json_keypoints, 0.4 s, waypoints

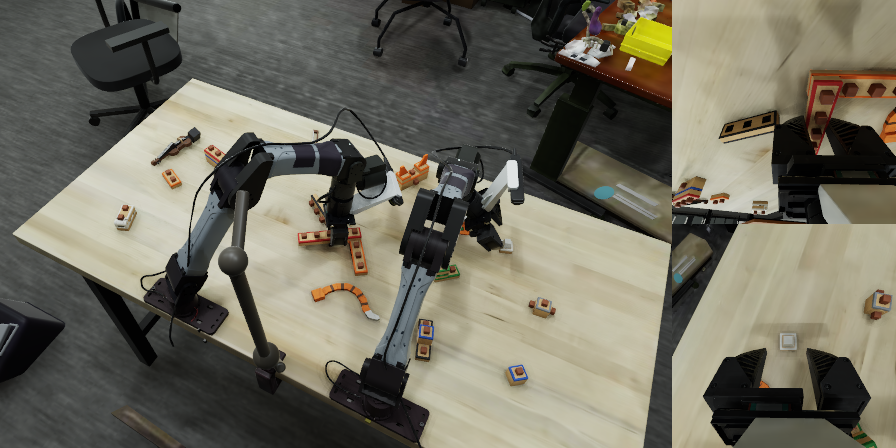R 508 -339 63, 25 -67 -70, -94 -33 -2, 65. L 328 32 23, -9 8 -99, -82 -58 3, 31. Camera -382 -345 1064, 56 29 -78, 47 -88 0
{"right": {"points": [478.2, -259.2, 147.1, 547.8, -325.3, 63.6, 467.9, -353.3, 62.0]}, "left": {"points": [339.0, 22.2, 141.9, 306.9, 17.1, 23.6, 348.6, 46.5, 22.0]}}

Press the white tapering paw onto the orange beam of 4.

{"right": {"points": [480.8, -266.3, 134.6, 550.5, -332.9, 51.4, 470.0, -361.6, 50.9]}, "left": {"points": [341.9, 21.0, 139.4, 323.9, 23.1, 20.3, 340.2, 34.6, 19.7]}}
